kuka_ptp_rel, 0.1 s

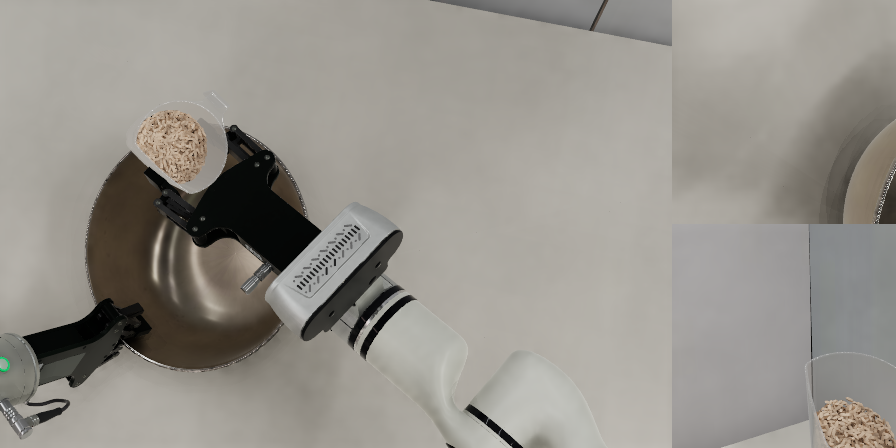R joints 49 120 33 47 -138 -24 8, 427 184 200, 50 86 -14, 86 -50 0, 51. L joints 13 -113 87 97 126 65 -218, 307 225 57, 47 -42 -78, 65 -43 63, 7. Camera 167 6 921, 31 7 -95, 21 -98 0

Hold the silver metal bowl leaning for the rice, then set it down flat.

R: GRIP(36.4)
L: PTP_REL {A1 0.60, A2 0.06, A3 0.34, A4 0.24, A5 -0.02, A6 -0.45, A7 0.03}
L: GRIP(0.0)
